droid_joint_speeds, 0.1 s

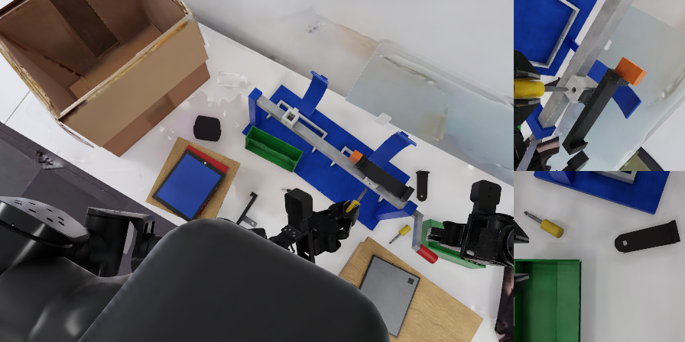R joints -26 -49 36 -78 -74 80 -17, 378 -390 102, 0 1 -100, 15 -99 -1, 31. L joints 3 16 -69 -103 50 -17 43, 312 -136 225, 82 -44 -37, -12 -75 65, 18. Camera 159 20 966, 17 9 -98, 47 -88 0

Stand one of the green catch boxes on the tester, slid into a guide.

[-0.01, 0.00, 0.01, 0.00, -0.04, -0.01, -0.04, 0.70, 0.00, 0.00, 0.00, 0.00, 0.00, 0.00, 0.00, 1.00]
